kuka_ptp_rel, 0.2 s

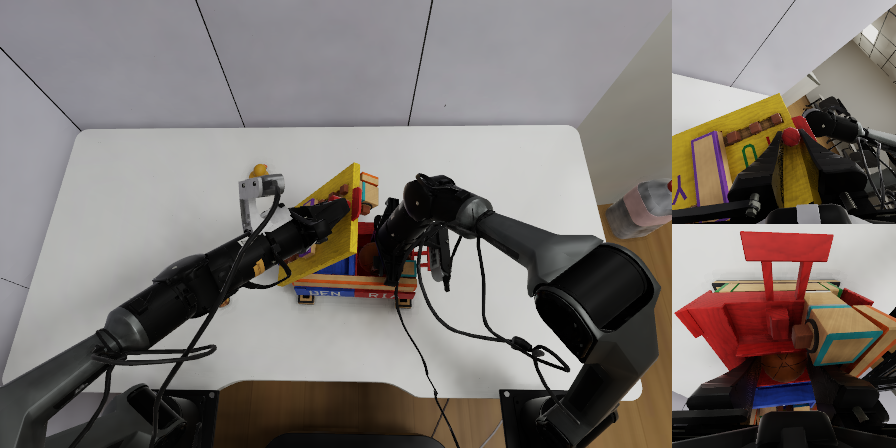R joints 34 111 -71 21 49 116, 281 -44 81, -8 30 -95, -99 7 10, 58. L joints -37 72 -39 50 -21 -97, 281 30 294, 58 -77 -26, -33 -51 79, 21. Camera 12 8 854, 40 3 -92, 0 -100 -4

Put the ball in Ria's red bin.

R: GRIP(17.4)
L: PTP_REL {A1 0.00, A2 0.08, A3 0.13, A4 -0.43, A5 -0.13, A6 0.46}
L: GRIP(0.0)
